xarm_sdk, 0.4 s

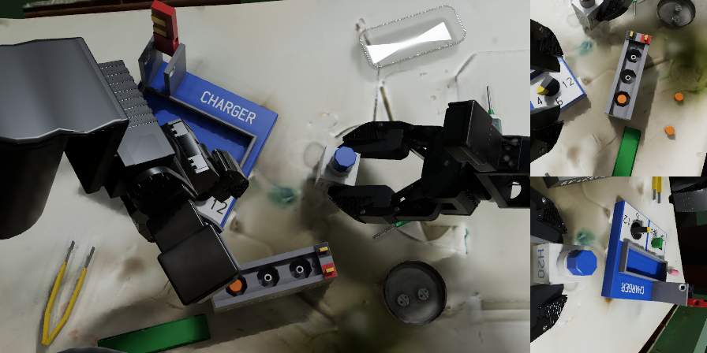R 414 -156 26, 20 79 -58, 97 -24 0, 42. L 346 8 109, 3 -25 -97, -48 85 -23, 38. Camera 139 7 857, 31 -8 -95, -2 -100 8
right.set_servo_cartesian([413.9, -156.2, 25.6, 179.7, -54.8, 76.4])
right.set_gripper_position(433)
left.set_servo_cartesian([346.1, 8.2, 108.7, -166.5, -5.1, -151.9])
left.set_gripper_position(397)

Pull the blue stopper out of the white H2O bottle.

right.set_servo_cartesian([414.6, -156.0, 26.1, 179.4, -54.8, 76.6])
right.set_gripper_position(319)
left.set_servo_cartesian([370.5, -46.4, 120.2, -167.3, -16.7, -138.1])
left.set_gripper_position(408)
